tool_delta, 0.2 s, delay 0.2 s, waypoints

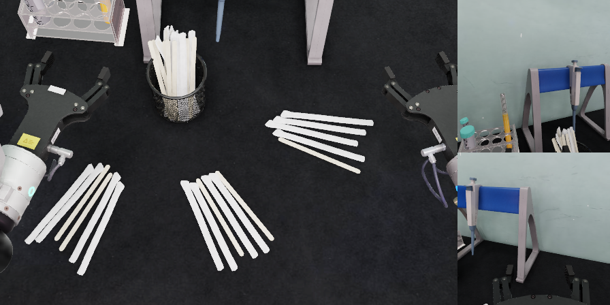R 261 660 397, -32 8 94, 95 0 32, 71. L -184 653 386, 32 11 94, 95 -2 -32, 71. Camera 855, 2 93 38, 100 -2 0

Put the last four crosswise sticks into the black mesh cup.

R500500500501499500501 L496482498501500500501
